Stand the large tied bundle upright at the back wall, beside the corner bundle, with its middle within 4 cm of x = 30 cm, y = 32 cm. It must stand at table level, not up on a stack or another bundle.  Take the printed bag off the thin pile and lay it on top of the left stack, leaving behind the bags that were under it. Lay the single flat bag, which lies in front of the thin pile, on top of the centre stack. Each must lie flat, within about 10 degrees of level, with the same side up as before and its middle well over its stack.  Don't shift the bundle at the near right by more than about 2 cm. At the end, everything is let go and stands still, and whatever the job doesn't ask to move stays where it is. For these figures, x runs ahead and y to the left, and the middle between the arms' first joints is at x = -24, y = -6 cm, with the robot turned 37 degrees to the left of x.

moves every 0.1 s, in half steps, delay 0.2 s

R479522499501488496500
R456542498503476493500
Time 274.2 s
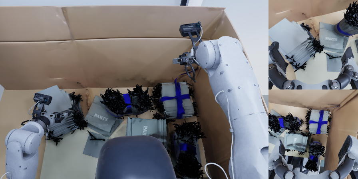C562 R553664374491583554598498518121e570618261 L408723346518559579597501477121e390732233

R460540495501478494500
R460540495503478493500
R452548499504474491500
R460542495501480494500
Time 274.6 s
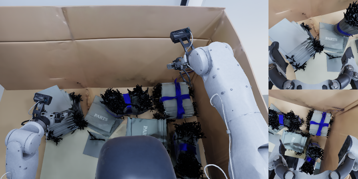C562 R547671374487583555595494532121e569618262 L408723346518559579597501477121e390732233

R460542495501480494500
R452548497502474491500
R458544495501478494500
R460542495501478494500
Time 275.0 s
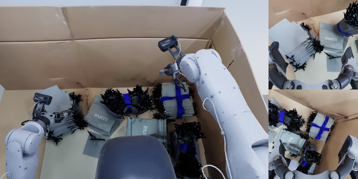C562 R538679374482582555588488547121e568618263 L408723346518559579597501477121e390732233

R452548497502474491500
R458544495501480494500
R460544495501480494500
R454548496504474491500
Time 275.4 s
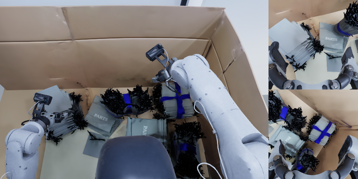C562 R529687373478582553578482560121e565619266 L408723346518559579597501477121e390732233

R460544495500478492500
R460544495500478492500
R451546499504474493500
R458542495501480494500
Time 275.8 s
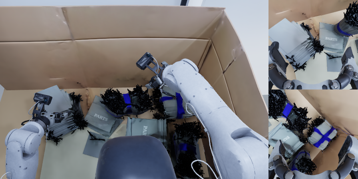C562 R521696372474582550566477572121e562621269 L408723346518559579597501477121e390732233

R459544493500480492500
R452548497502474491500
R458542495501478494500
R460542497503478493500
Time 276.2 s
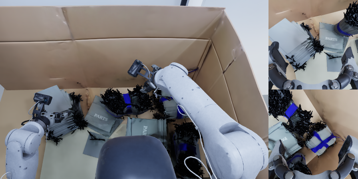C562 R513704372470583548552472581121e559623273 L408723346518559579597501477121e390732233

R452546499504474493500
R458542495501480494500
R460542497501478494500
R452546499503472493500
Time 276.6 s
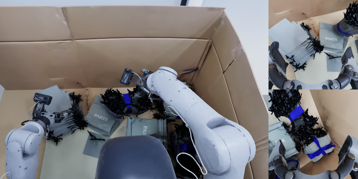C562 R505712372467583545537468587121e555626277 L408723346518559579597501477121e390732233

R460542497501480494500
R465546498503480493500
R461554501504472493500
R471550499501480494500
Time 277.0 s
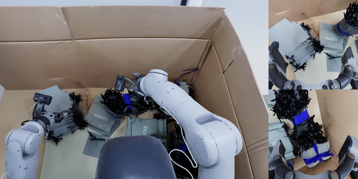C562 R497721371464584540519465592121e550631282 L408723346518559579597501477121e390732233

R478550503501482494500
R479552505503478493500
R482554502501480494500e497540530
R490530500501490496500e507526521
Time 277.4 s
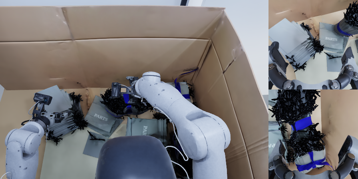C562 R491730372462585536502462593121e547637287 L408723346518559579597501477121e390732233

R488522503500492500500
R491524504501490498500
R492528502500490498500
R492522502500492498500
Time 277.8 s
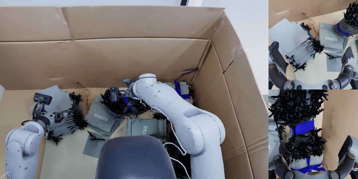C562 R489736372462586533493461592121e546642291 L408723346518559579597501477121e390732233

R495518503501494498500
R496516501501494498500
R496516501500494498500e509516512
R497514503500496498500e511518512
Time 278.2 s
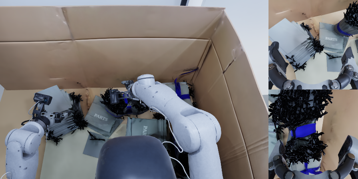C562 R487741372461587531486461591121e545646293 L408723346518559579597501477121e390732233

R495512503500496500500
R497508503
R498504500
hold
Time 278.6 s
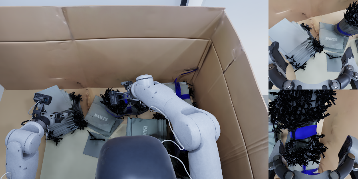C562 R487744373461587530482461590121e546649295 L408723346518559579597501477121e390732233

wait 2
R503532495500494500500
R506560492500490500500
R510560491498494500500
R507550496
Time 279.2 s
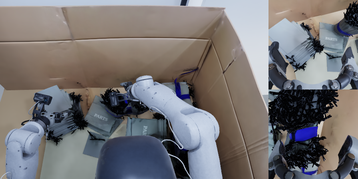C562 R486747372460587529479460589121e546650296 L408723346518559579597501477121e390732233

R504546501
R504544501
R502526500
R500520500
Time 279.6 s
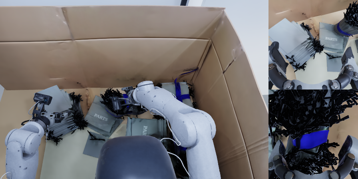C562 R487758372459587528478461589121e546656298 L408723346518559579597501477121e390732233

R500520502e508518508
R500522500e510520508
R500516500
R500514502
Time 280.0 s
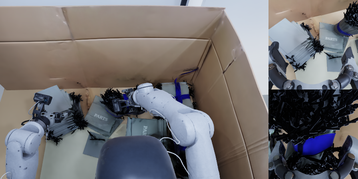C562 R487762371460587528477461589121e546660300 L408723346518559579597501477121e390732233

R500512502
R502512501
R502514501
R502510501
